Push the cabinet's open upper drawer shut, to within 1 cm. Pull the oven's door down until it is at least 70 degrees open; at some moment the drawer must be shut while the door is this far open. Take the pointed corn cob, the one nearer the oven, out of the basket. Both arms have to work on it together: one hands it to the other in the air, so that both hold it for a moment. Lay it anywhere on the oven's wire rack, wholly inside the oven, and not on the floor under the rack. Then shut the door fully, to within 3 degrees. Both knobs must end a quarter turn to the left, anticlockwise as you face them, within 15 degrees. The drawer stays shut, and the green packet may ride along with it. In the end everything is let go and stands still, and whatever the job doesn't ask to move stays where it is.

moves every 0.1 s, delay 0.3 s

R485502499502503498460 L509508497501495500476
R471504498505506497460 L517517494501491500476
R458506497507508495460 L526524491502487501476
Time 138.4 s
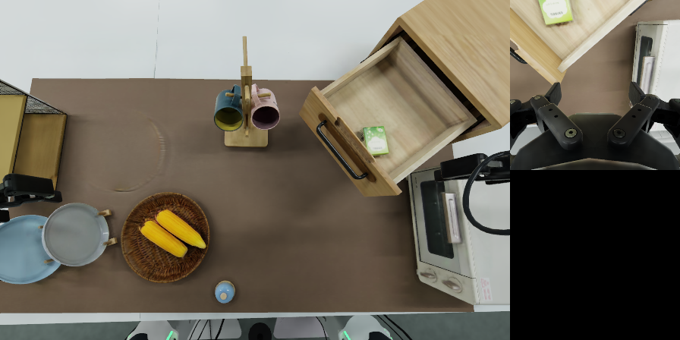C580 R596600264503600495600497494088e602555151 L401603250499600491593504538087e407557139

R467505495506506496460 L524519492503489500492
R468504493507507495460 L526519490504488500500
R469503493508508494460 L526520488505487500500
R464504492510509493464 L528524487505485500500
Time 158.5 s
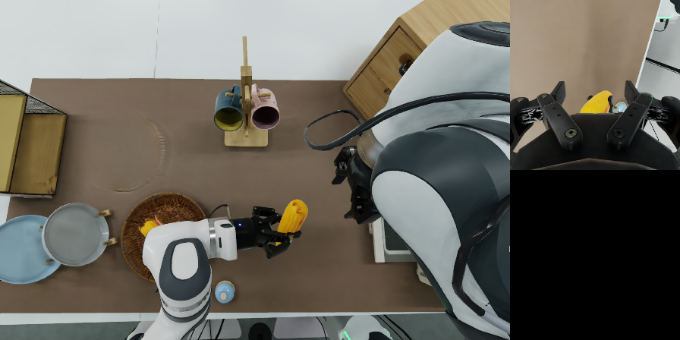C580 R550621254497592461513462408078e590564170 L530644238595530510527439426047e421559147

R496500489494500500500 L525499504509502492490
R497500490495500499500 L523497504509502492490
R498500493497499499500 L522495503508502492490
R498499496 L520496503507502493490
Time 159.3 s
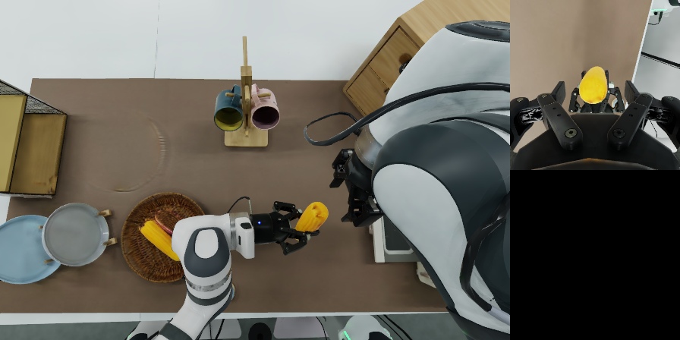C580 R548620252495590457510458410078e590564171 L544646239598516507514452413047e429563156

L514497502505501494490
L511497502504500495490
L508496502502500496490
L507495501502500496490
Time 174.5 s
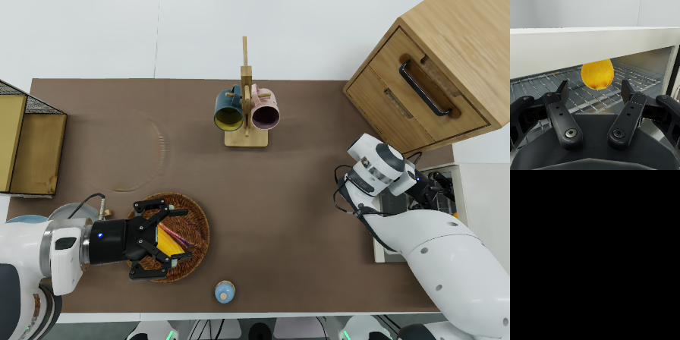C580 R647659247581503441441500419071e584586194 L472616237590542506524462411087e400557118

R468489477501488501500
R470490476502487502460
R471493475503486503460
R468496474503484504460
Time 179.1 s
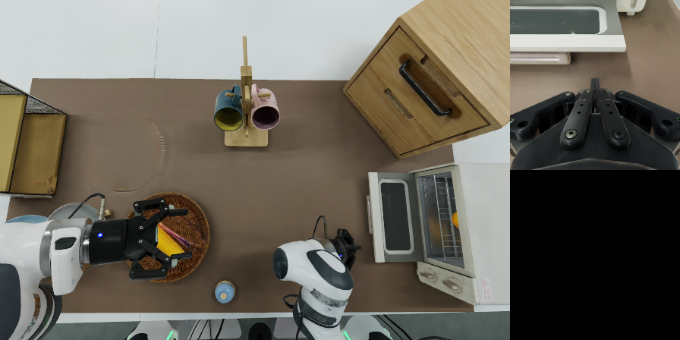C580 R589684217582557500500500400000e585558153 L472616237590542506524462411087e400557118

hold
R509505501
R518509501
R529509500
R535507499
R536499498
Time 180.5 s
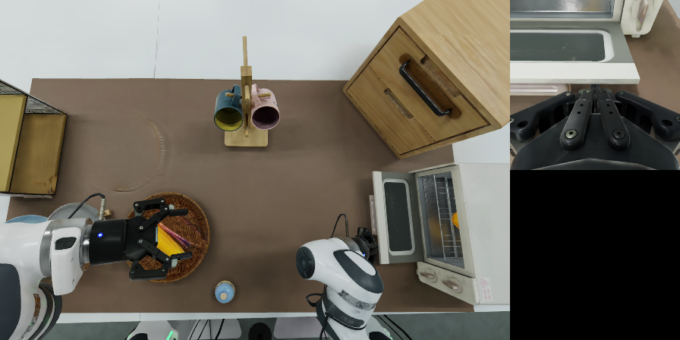C580 R604678219582557500500500400000e594555147 L472616237590542506524462411087e400557118

R554450491
R555459490
R552467490
R546474490
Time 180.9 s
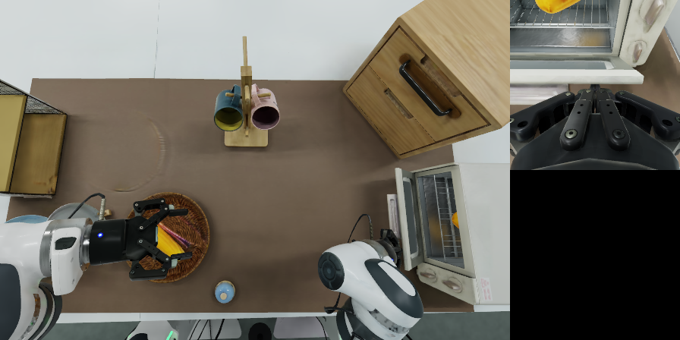C580 R613663220582558501501500400000e604553135 L472616237590542506524462411087e400557118

R534481490
R529486490
R525489491
R524490492
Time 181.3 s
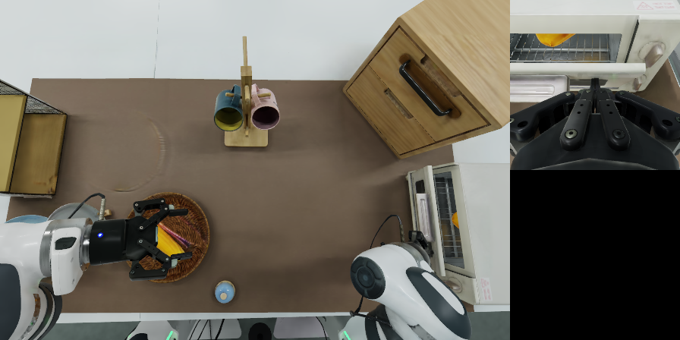C580 R626655220581558501501501400000e612554125 L472616237590542506524462411087e400557118

R522491493
R520492493
R519492494
R518493494
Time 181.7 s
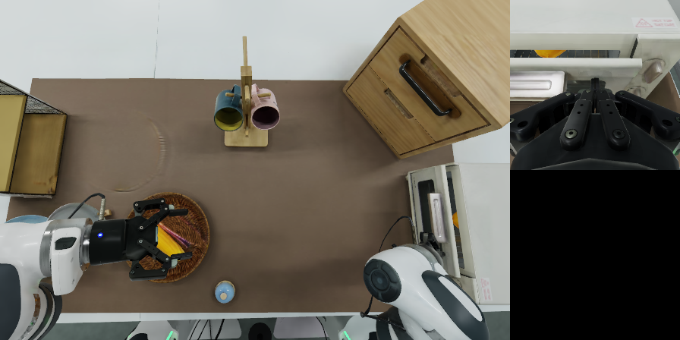C580 R631653219582558501501500400000e614554122 L472616237590542506524462411087e400557118

R517493495
R517494495
R514494495
R511495496
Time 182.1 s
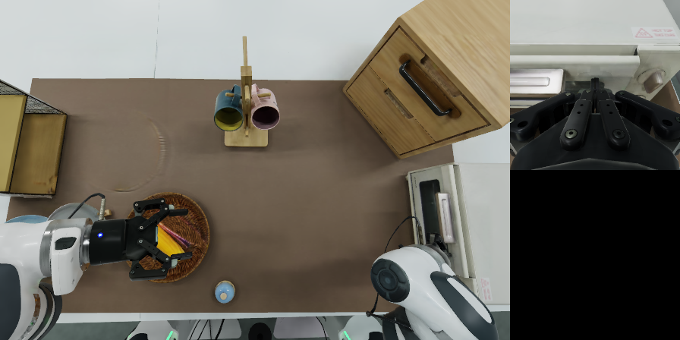C580 R635653219582557500500500400000e615554121 L472616237590542506524462411087e400557118

R508495496
R507496497
R506496497
R506496497
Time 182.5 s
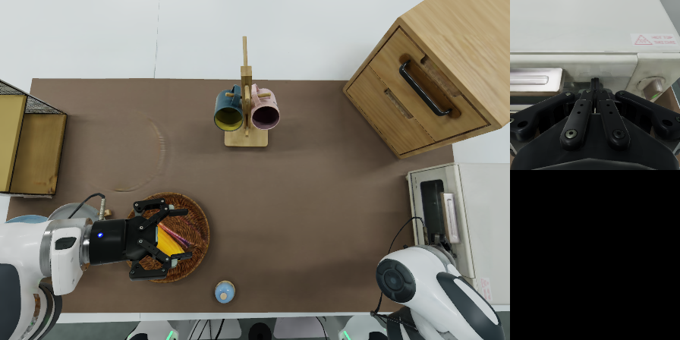C580 R637652218582557500500500400000e615555120 L472616237590542506524462411087e400557118

R505496497
R504497498
R504498498
R504498498
R504498498
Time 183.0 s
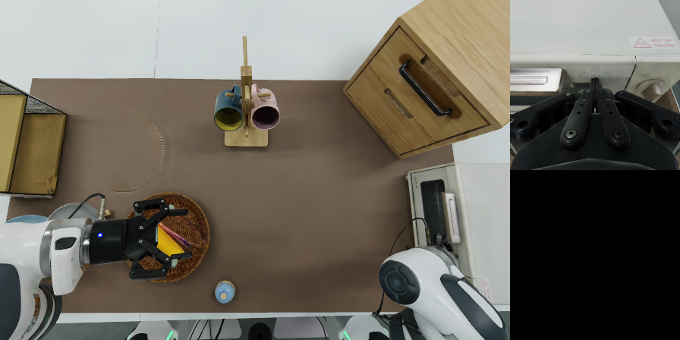C580 R638652218582557500500500400000e616555119 L472616237590542506524462411087e400557118

R504498498
R504498499
R504498499
R490498494502505493500
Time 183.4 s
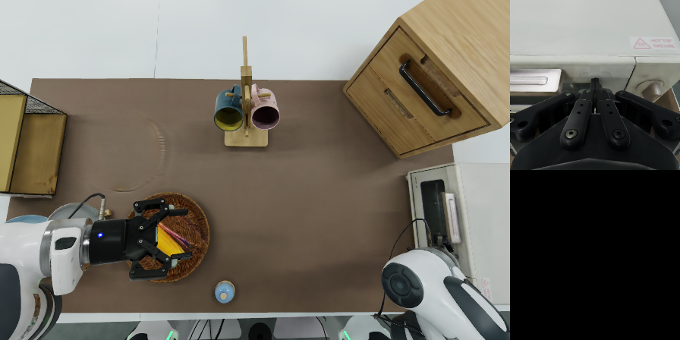C580 R638652218581558501501500400000e616555117 L472616237590542506524462411087e400557118

R475498490505508487500
R475499491505508487500
R469503485505510485536
R467506478506513483536
R471506466507515481535
R474507460508515480523
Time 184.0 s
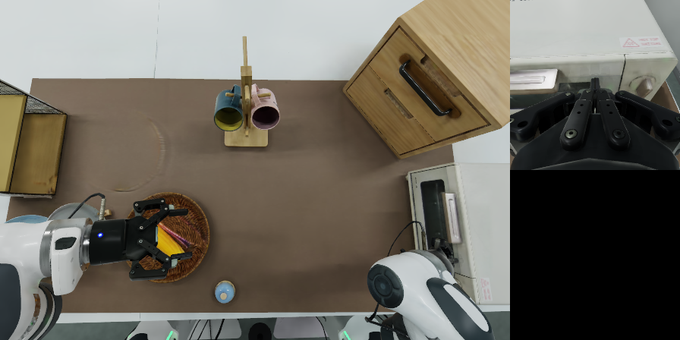C580 R635650216586551500498505400001e614555119 L472616237590542506524462411087e400557118

R480506469506511485510
R489507473505509487500
R497507474504508489500
R507508478503507492500
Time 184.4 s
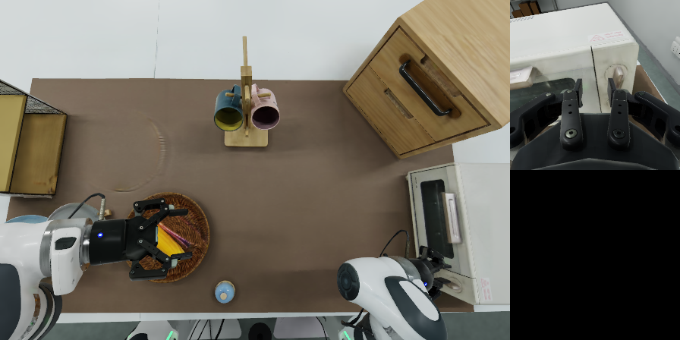C580 R631651206593536493488513402036e608553126 L472616237590542506524462411087e400557118

R513510483502505495500
R514509488502504497500
R515507493502502498500e495500500
R508505498e494500500
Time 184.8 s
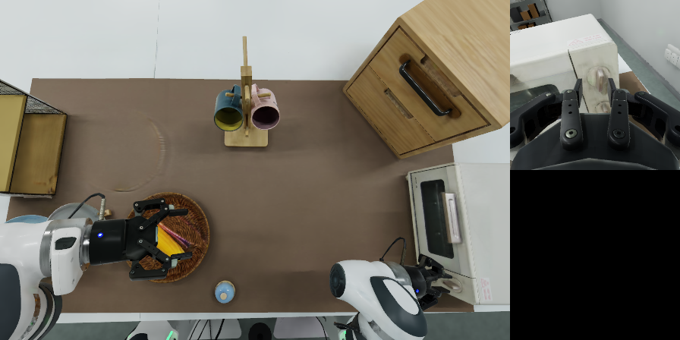C580 R633652200595528488483517403036e606553129 L472616237590542506524462411087e400557118

R501504501
R498503500502500500464
R498503500502500500464
R498503500502500500465
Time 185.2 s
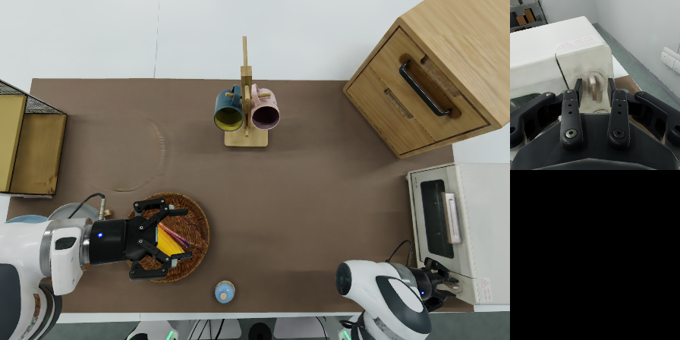C580 R637654198596526486481517403036e605553129 L472616237590542506524462411087e400557118

R498503499502501500480
R498503498501501500492
R498503498501501500491
R498503498500501500491
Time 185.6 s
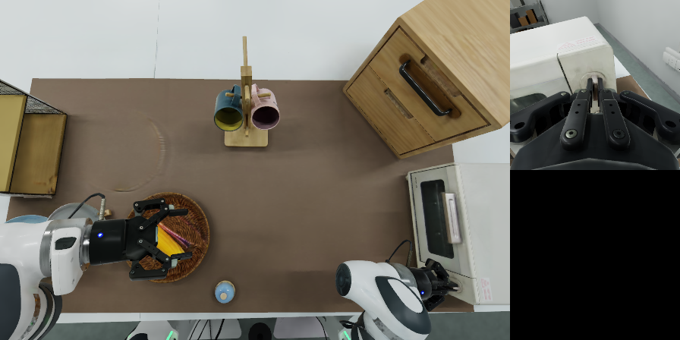C580 R638654198596525487482518403009e605553128 L472616237590542506524462411087e400557118

R498503498
R498503498
R498503498
R498503498
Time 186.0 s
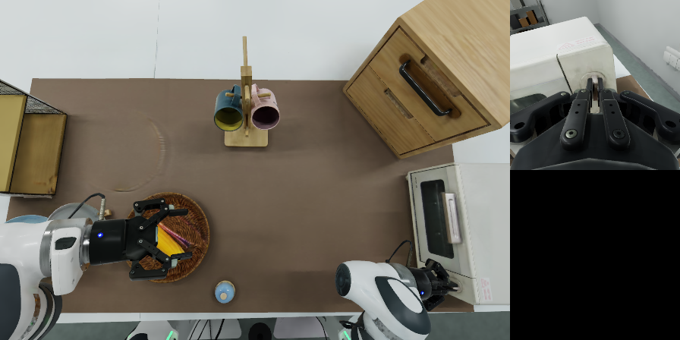C580 R638654198596525487482519403009e605553128 L472616237590542506524462411087e400557118

R498503498481496503491
R498503498462491506491
R498503498444486509491
R498503498435483510492
R498503498430482510492
R498503497428482511493
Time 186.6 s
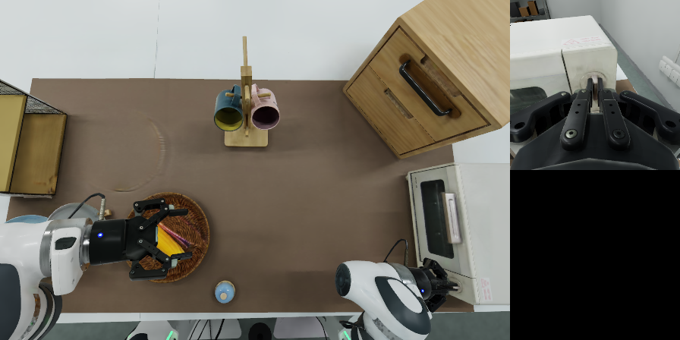C580 R637654198596525487487499401009e605553128 L472616237590542506524462411087e400557118

R498503497428482511494
R498502497427481511493
R498502496434483509492
R498502496442485508492
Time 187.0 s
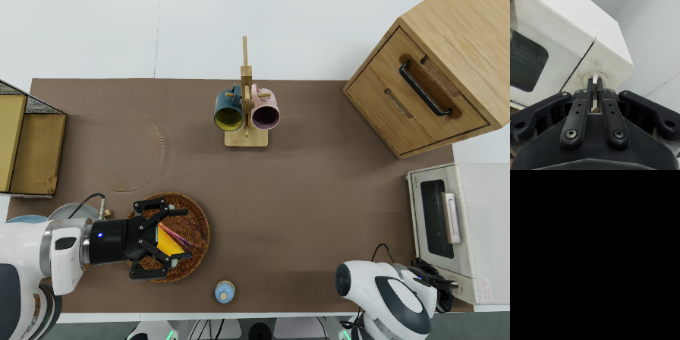C580 R637654199596526488507437423008e605553129 L472616237590542506524462411087e400557118

R499501496460490505491
R499501496476494503491
R499501496486497501490
R499501496491499501490
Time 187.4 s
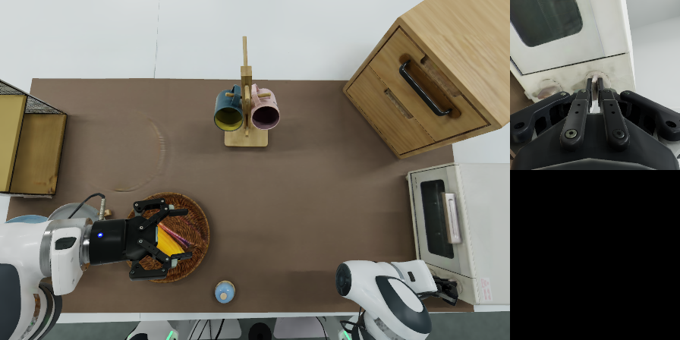C580 R637654199596526487523406475010e606553129 L472616237590542506524462411087e400557118

R499501496493499500522
R499501496494499500522
R499501496495500500522
R499499498496500500513
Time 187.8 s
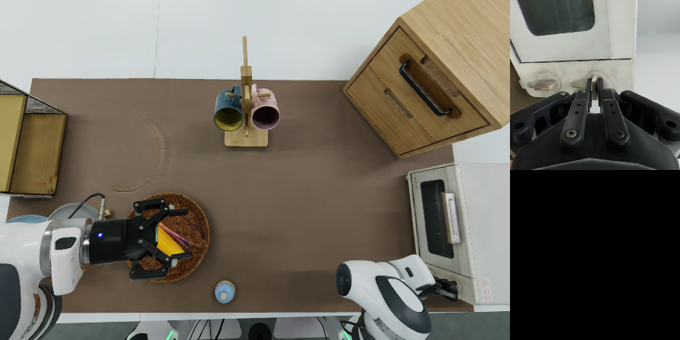C580 R637654199596526487525404487010e606553129 L472616237590542506524462411087e400557118

R500496501497500499500
R500495502
R500495502
R500495502
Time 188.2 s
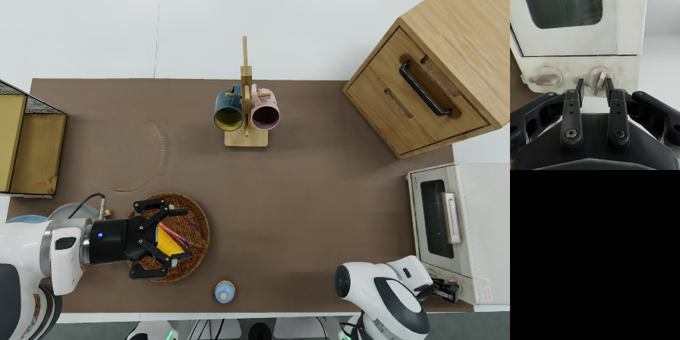C580 R637656197596527487526404490032e606553129 L472616237590542506524462411087e400557118

R500495502
R500496502
R500497502
R489496503
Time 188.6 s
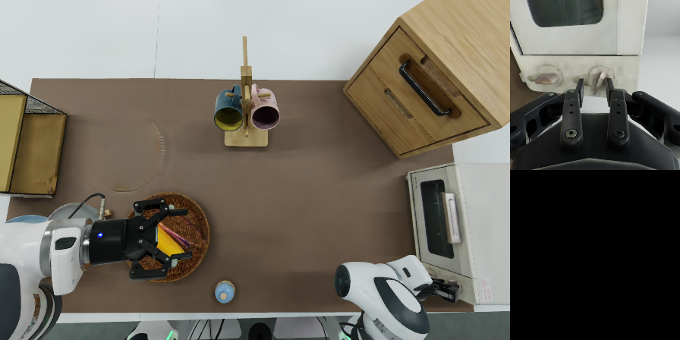C580 R637655197596526487525404492032e607553130 L472616237590542506524462411087e400557118

R477495505
R472500505504500500500
R471507505507501500500
R479519503513503498500
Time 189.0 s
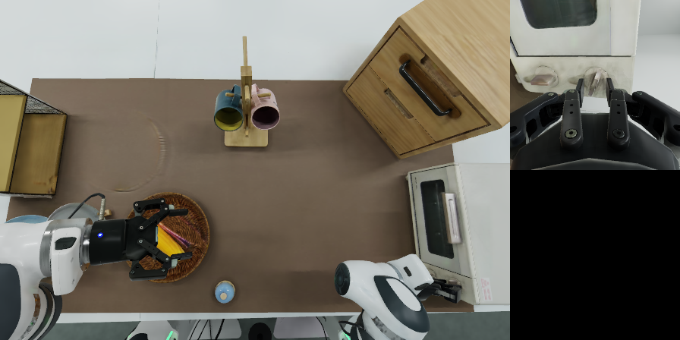C580 R637654197596525486524403492032e606553130 L472616237590542506524462411087e400557118

R486529501518504497500
R490538501521505497500
R491544501523505498500
R492546501524505498500
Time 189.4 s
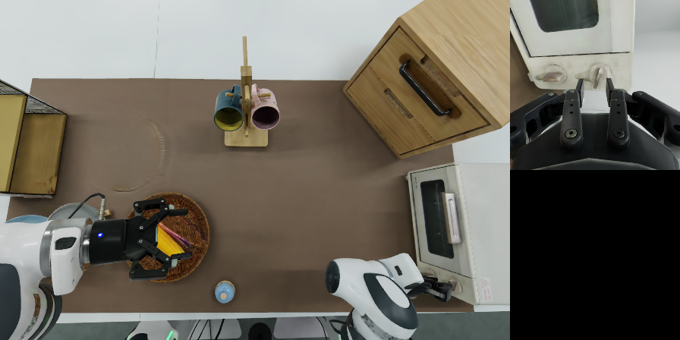C580 R631655199596525486523404485032e603553134 L472616237590542506524462411087e400557118

R492546501524505498500
R493535502537509497500
R493525502551513495500
R494516502561515494500
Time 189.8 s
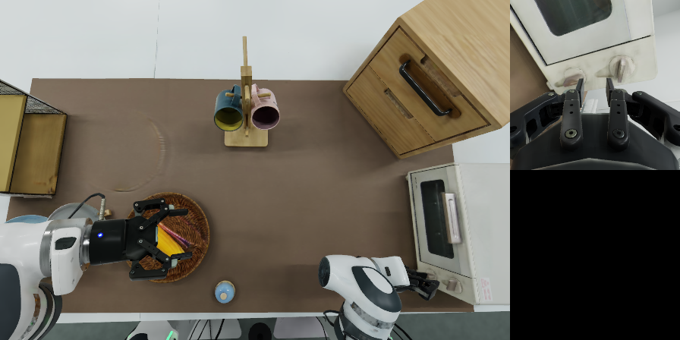C580 R630664198596524486517408464032e598554142 L472616237590542506524462411087e400557118

R494512501565516494500
R495511500567516494500
R495511499568516494500
R507514497549511497500
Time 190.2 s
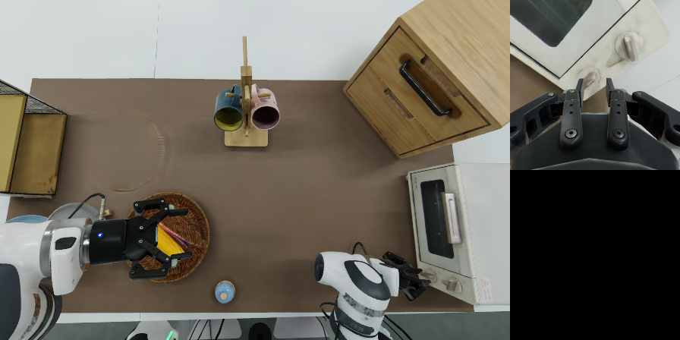C580 R630669199597522486503436423032e594555148 L472616237590542506524462411087e400557118

R518517495529507500500
R523518495514503502500
R525518496508500503500
R517515498505498503500
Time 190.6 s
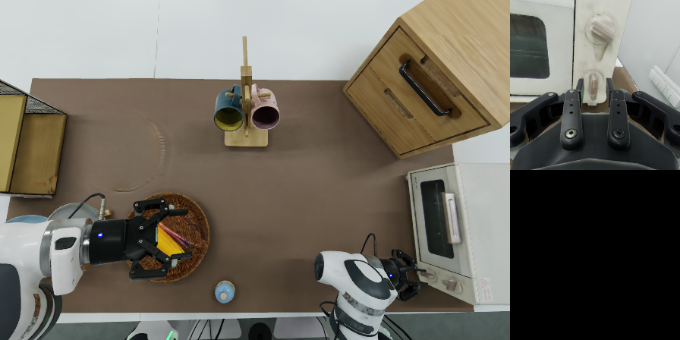C580 R630669199596522485487489401032e594555149 L472616237590542506524462411087e400557118

R508513499504497504500
R502511500503497504468
R500510501503497504468
R500510501503497504469
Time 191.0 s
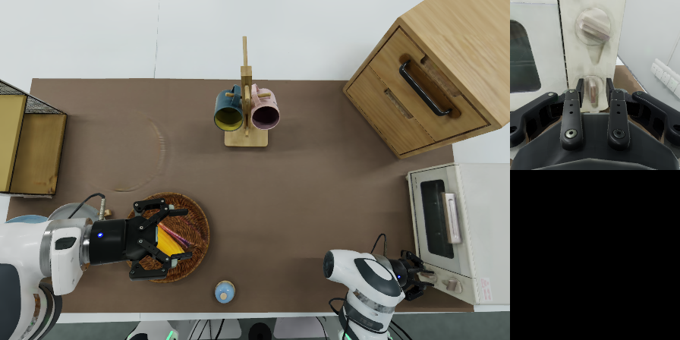C580 R637671198596522483484496401032e595555149 L472616237590542506524462411087e400557118

R500510501503497504484
R500510497503498504491
R500510497502498504491
R500510497502498504491
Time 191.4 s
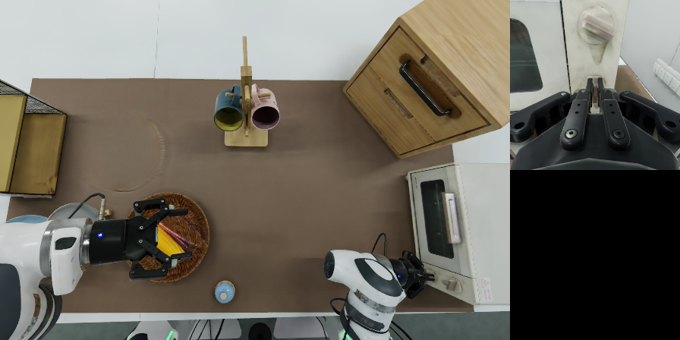C580 R637671198596522484485496401009e595555149 L472616237590542506524462411087e400557118

R500510498502498504491
R500510497502499503491
R500510497501499503491
R500510498501499503491
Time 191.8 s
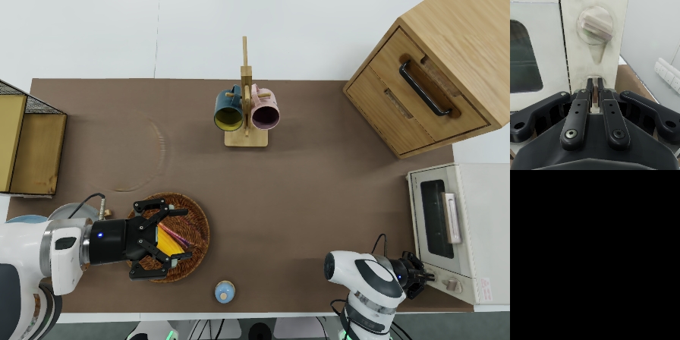C580 R637671198596522485485497401009e595555149 L472616237590542506524462411087e400557118

R500510498483494506491
R500510498464489509491
R500510497447485512491
R500510496439484513492
R500509495434483513492
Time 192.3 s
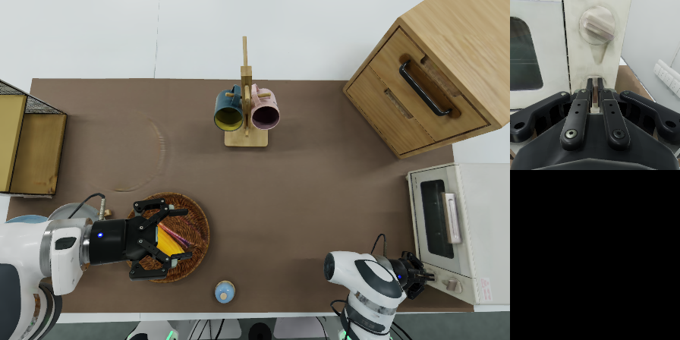C580 R637671198596523486488490401009e596555149 L472616237590542506524462411087e400557118

R500508494432483513493
R500508492431483513493
R500507491430483512492
R501505491438485511492
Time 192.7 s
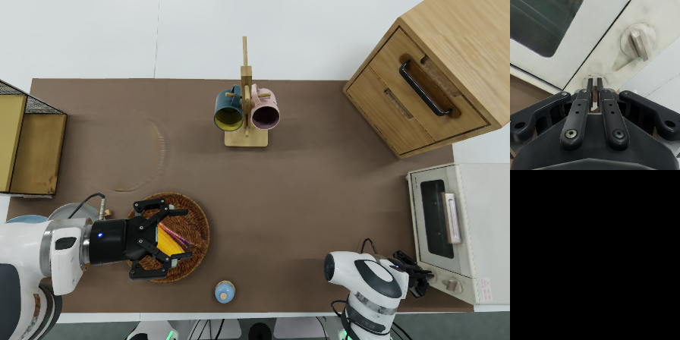C580 R637672200596523487506435424008e596555149 L472616237590542506524462411087e400557118

R501504490445487509491
R501503490463491506490
R501502489478495503490
R500501489489498502490
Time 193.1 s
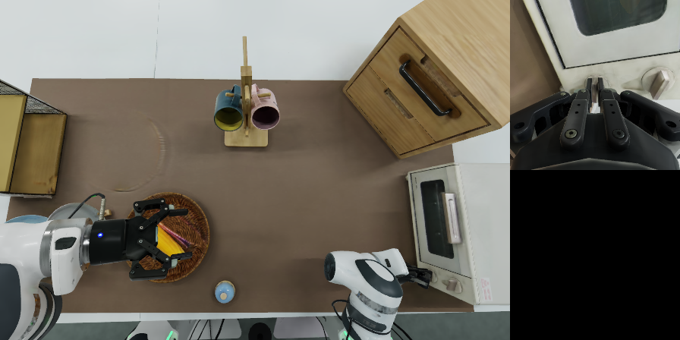C580 R637673200596525488523404482010e596555149 L472616237590542506524462411087e400557118

R500500489493500501490
R500500489495500501522
R500500490496500500522
R500500490497501500522
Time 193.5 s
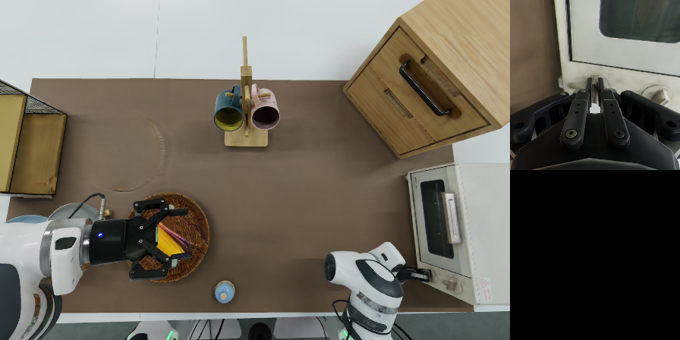C580 R637674200596526488527404505011e596555149 L472616237590542506524462411087e400557118

R500499491498501500514
R500498494
R500497496
R500497496
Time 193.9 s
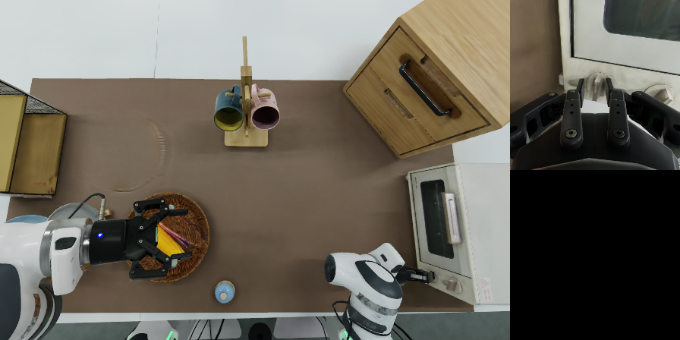C580 R637674199596526488527404508032e596555149 L472616237590542506524462411087e400557118

R500497497
R500497499
R500497500
R500497501
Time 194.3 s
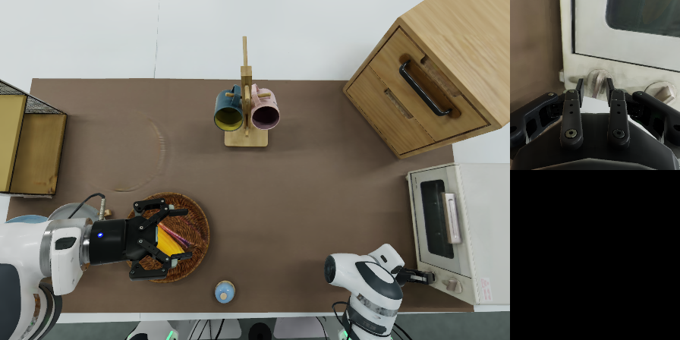C580 R637675198596526487527404509033e596555148 L472616237590542506524462411087e400557118

R500497501
R487494503
R474490505
R456478509500499501528
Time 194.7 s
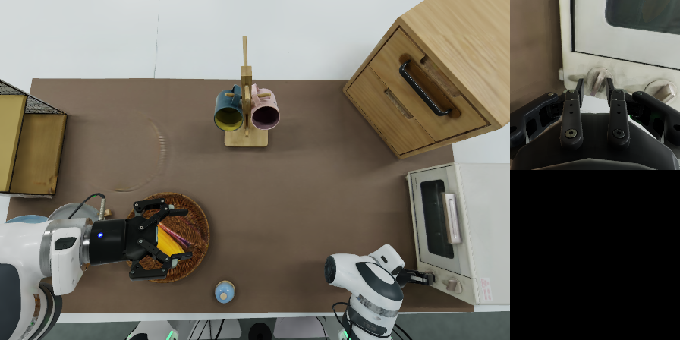C580 R637674197596526486527404508032e596555148 L472616237590542506524462411087e400557118

R443468514500499501528
R435460516500498501528
R433458516501499501515
R452471512
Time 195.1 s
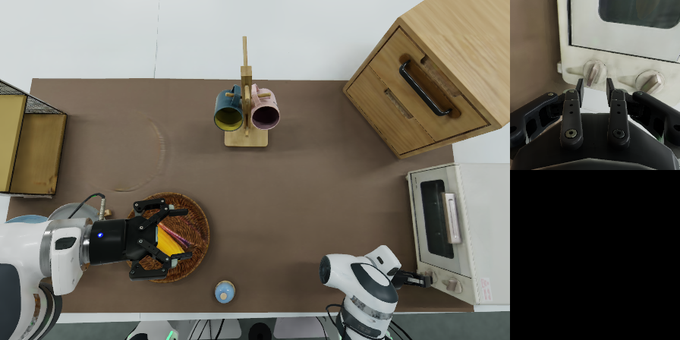C580 R631670197596525485526404509039e595555146 L472616237590542506524462411087e400557118

R471486509
R487497506
R494503505
R494504505
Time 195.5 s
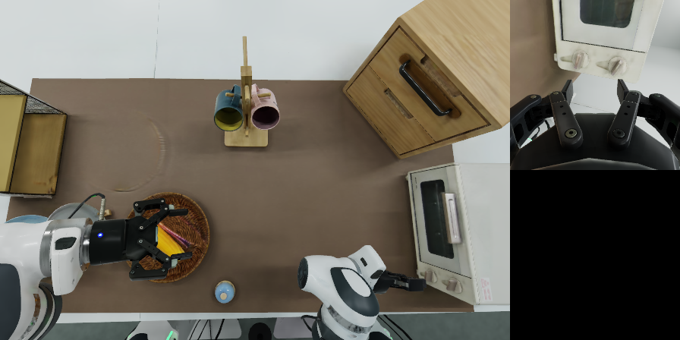C580 R614658200596526487527404508061e594554142 L472616237590542506524462411087e400557118

R494504505
R494504505
R495504504
R496504503
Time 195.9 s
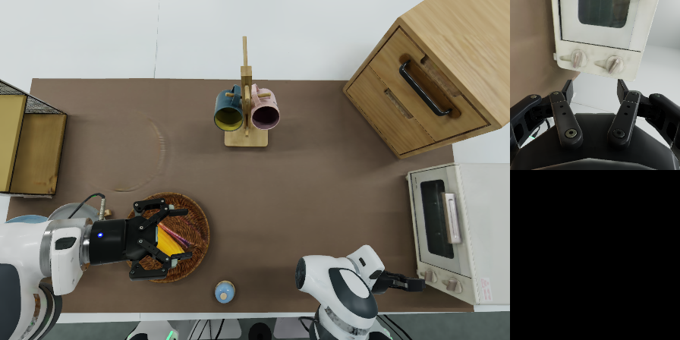C580 R613657200596526487527404508060e594554141 L472616237590542506524462411087e400557118

R498504502
R499502501
hold
hold
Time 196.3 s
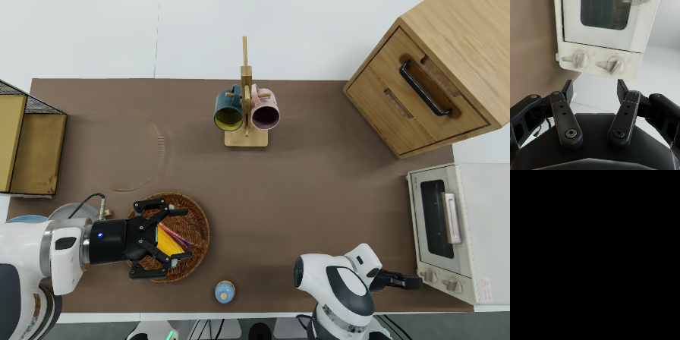C580 R612658201596526487527404508060e594554143 L472616237590542506524462411087e400557118

hold
hold
hold
R513497497508501499472
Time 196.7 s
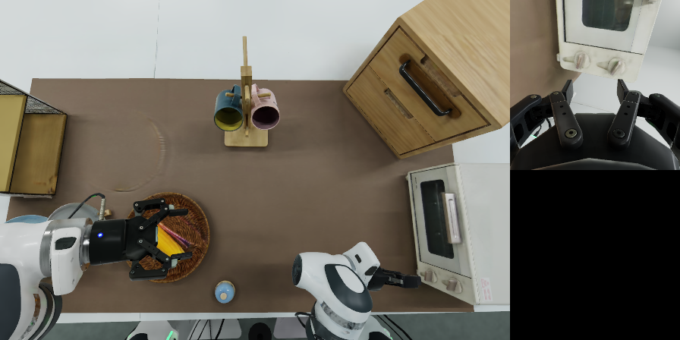C580 R612658201596526486527404509060e593555144 L472616237590542506524462411087e400557118

R525495496515503498472
R536492494521505497473
R544490494524504497488
R546489494525504497500
R543490495524502498500
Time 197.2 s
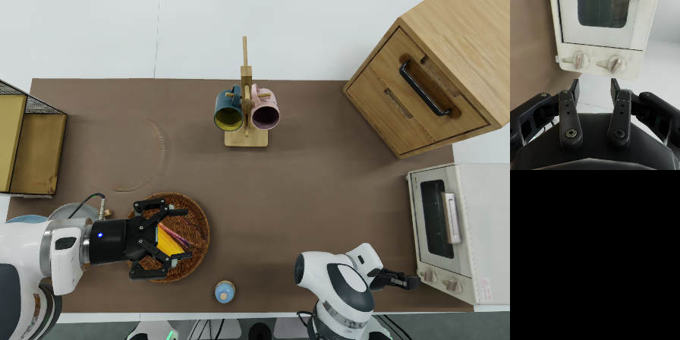C580 R613658201596525485526404503044e593555144 L472616237590542506524462411087e400557118

R535494496520501499500
R530497498517499500500
R526499499514498500500
R524499500512498500500
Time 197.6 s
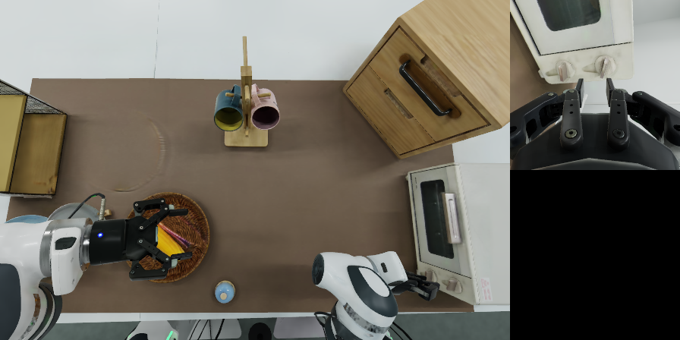C580 R625655199596524483519405477033e599553139 L472616237590542506524462411087e400557118

R521500500510498500500
R517501501508498501500
R516502502505497501500
R516503502504496501500
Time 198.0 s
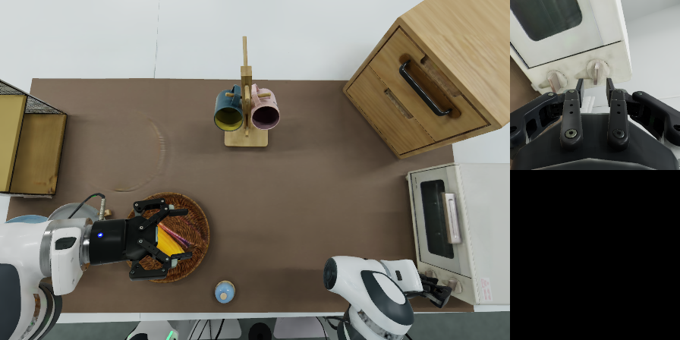C580 R631654197596524483517408465033e602553134 L472616237590542506524462411087e400557118

R517504502503496501500
R516504502502496502500
R513503502502496502500
R511502503502496502500
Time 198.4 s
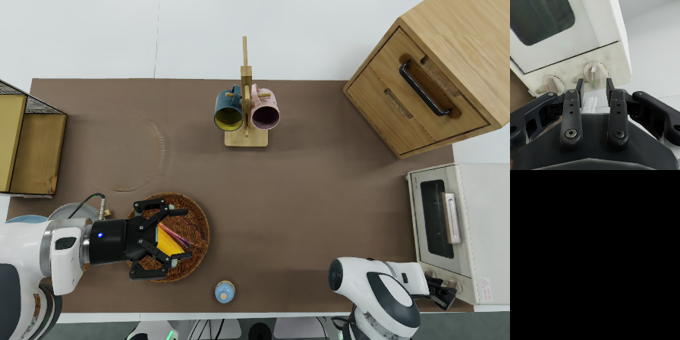C580 R633654197596524483516409461033e604553133 L472616237590542506524462411087e400557118

R509502503502496501468
R508502504502496501468
R508502504501496501468
R507502504501496501484
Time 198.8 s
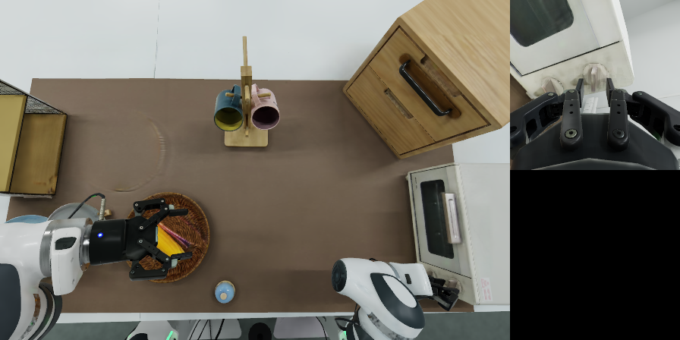C580 R635654197596524483516409461032e605553132 L472616237590542506524462411087e400557118

R506498502501497501493e505500489
R506498502501497501493
R506498502501497501493
R506498502501497500493
